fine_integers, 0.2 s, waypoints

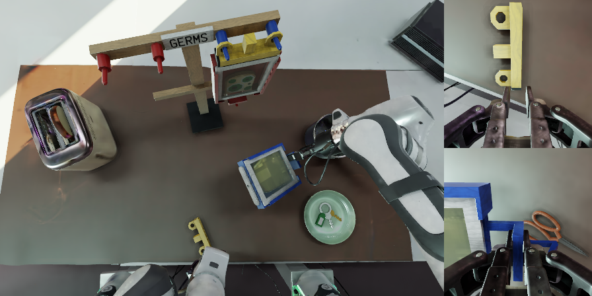R 537 -259 108, -23 49 -84, 35 -76 -54, 12. L 206 34 80, 0 1 -100, 42 -91 -1, 24. Camera 470 4 763, 15 -2 -99, 0 -100 2
53682,-25884,10847,-25174,-5494,1633,1248,20564,3419,7964,-30578,-6784,-61,2406

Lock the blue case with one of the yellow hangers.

53654,-25486,10612,-25358,-5469,1756,0,20419,3635,8097,-30607,-6754,-48,2387
